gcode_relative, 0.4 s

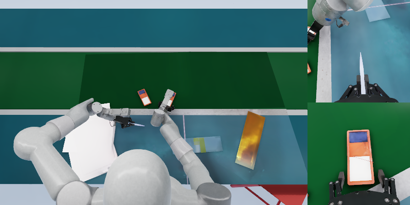R 577 -98 12, 64 -25 -72, -36 -93 0, 69. L 411 113 100, -6 -74 -67, -100 7 0, 7. Camera 37 -26 1227, 42 1 -91, 3 -100 0

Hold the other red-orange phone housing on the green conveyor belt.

T1 G91 G1 X0.4 Y0.0 Z-0.3 A0.1 B-0.2 C-0.5 S11.6
T2 G91 G1 X0.0 Y0.0 Z0.0 A0.0 B0.0 C0.0 S0.0
